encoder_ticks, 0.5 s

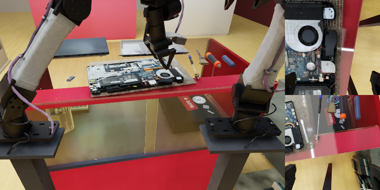R joints -13 75 90 -78 -6 -11, 277 -357 302, 47 -1 -88, -2 -100 0, 90. L joints -55 133 122 -67 5 19, 278 -109 109, 6 -22 -97, -96 -26 0, 89. Camera -414 3 417, 83 -5 -55, -5 -100 2
1901,2896,3076,1158,1983,1926,90,1423,3557,3438,1285,2101,2268,89

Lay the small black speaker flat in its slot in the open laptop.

1901,2896,3076,1158,1983,1926,90,1428,3539,3435,1269,2101,2278,89
